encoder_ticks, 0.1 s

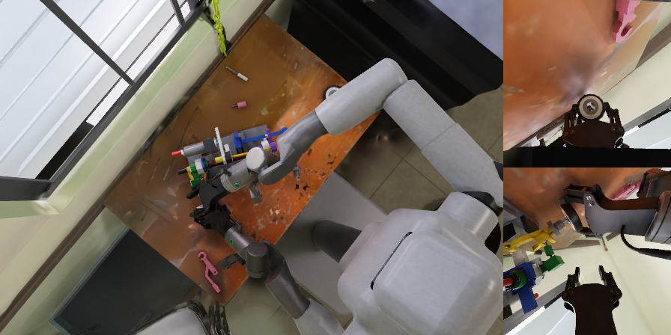R joints 80 14 -109 -81 -67 -6 6, 466 190 170, 31 78 -54, -73 56 39, 48. L joints 17 4 9 -113 -132 -40 27, 435 188 43, 75 0 -66, 44 74 50, 67. Camera 368 78 1330, 3 -6 -100, -78 -62 1
2962,2204,811,1126,1282,1976,2116,48,2239,2091,2149,767,543,1590,2358,67

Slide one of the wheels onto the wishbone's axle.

2962,2204,811,1126,1282,1976,2116,48,2228,2086,2154,774,544,1586,2358,26
